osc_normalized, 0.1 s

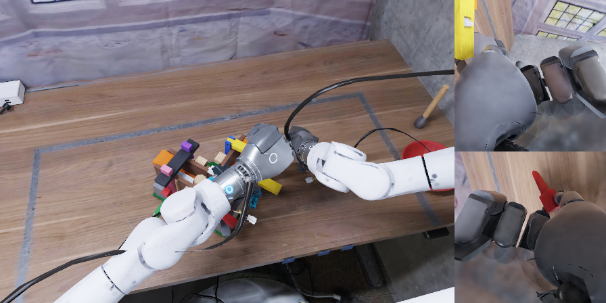R 533 -229 52, 24 -52 -82, -91 -41 -1, 15, tips -29 -145 245, -28 -170 248, -8 -135 151, 11 -139 143, 32 -146 135. L 484 -125 232, 77 -32 -56, 13 -77 62, 25, tips -21 150 239, -20 182 240, 0 141 147, 18 144 139, 35 150 128. Camera 48 86 883, 55 -12 -83, -21 -98 0

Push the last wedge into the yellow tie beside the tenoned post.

[0.003, 0.014, 0.002, 0.037, -0.024, -0.038, 1.00, 0.000, 0.000, 0.000, 0.000, 0.000, 0.000, 0.000, 0.000, 0.000, 0.000, 0.000, 0.000, 0.000, 0.000, 0.000, 0.000, 0.000, 0.000, 0.000, 0.000, 0.000, 0.49, 0.000, 0.000, 0.000, 0.000, 0.000, 0.000, 0.000, 0.000, 0.000, 0.000, 0.000, 0.000, 0.000, 0.000, 0.000]
